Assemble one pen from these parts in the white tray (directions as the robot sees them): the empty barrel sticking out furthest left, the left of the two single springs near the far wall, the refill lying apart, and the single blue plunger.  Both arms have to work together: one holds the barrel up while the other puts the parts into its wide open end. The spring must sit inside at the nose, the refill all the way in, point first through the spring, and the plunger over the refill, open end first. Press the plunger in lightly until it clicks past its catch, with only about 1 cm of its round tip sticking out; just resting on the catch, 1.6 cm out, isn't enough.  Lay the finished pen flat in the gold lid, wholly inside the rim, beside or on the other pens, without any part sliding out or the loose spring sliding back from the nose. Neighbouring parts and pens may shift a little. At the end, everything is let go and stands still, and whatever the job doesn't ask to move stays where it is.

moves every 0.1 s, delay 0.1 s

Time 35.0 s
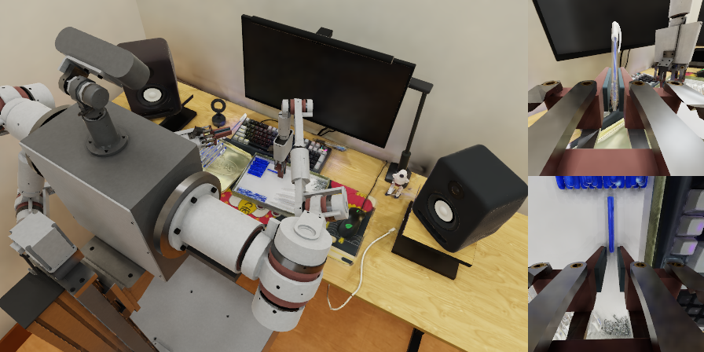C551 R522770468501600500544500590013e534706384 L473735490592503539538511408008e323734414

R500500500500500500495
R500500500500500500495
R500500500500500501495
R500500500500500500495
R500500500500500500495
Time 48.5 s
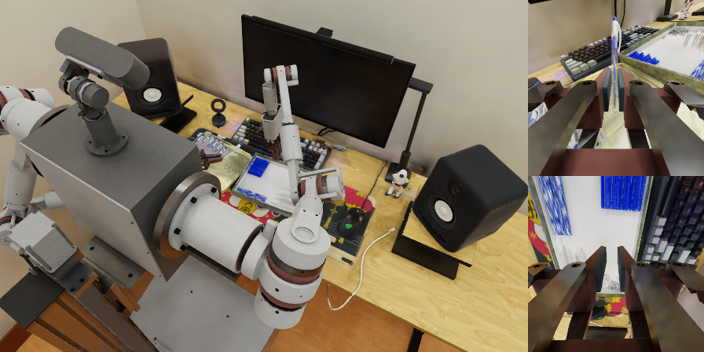C551 R516741465511599496537500593014e531697392 L462756475582534546546510412008e319732401

L496513500484494508494
L502508501488498511494e490501593
Re494502499 L503509502492500514494
Re494502499 L503509504494502516494
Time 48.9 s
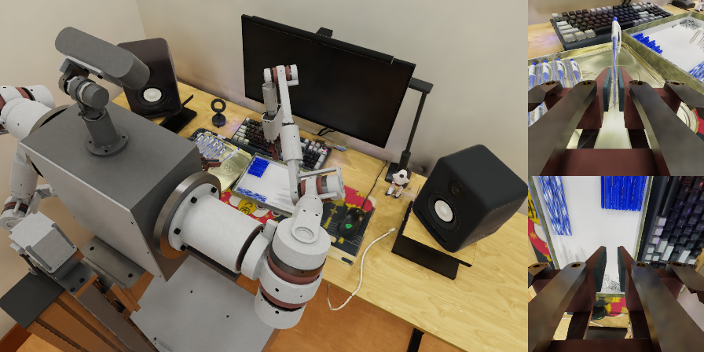C551 R517741465511599496537500593014e531697392 L461763474571557542551499414008e321732420

R498500500 L504509503493502516494
L505505503495501512494
L505502502496501508494
L503501502498500503494
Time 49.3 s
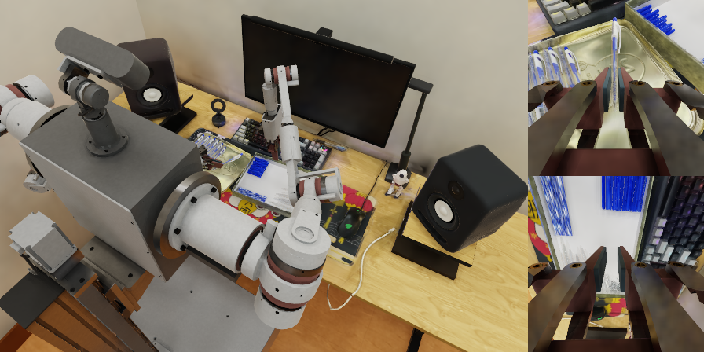C551 R516741465511599496536500593014e530697392 L462766475559573534549500413008e328729446

L502499502e504504492
Le502504491
hold
hold
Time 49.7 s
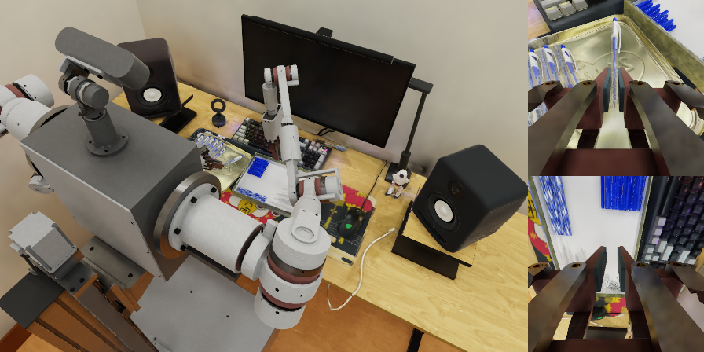C551 R516741465511599496537500593014e530697392 L463766475559573534549501413008e330730446

hold
L500501500499500501494
L500502500
L500502500499500502494e506505490
L499503500e508507488
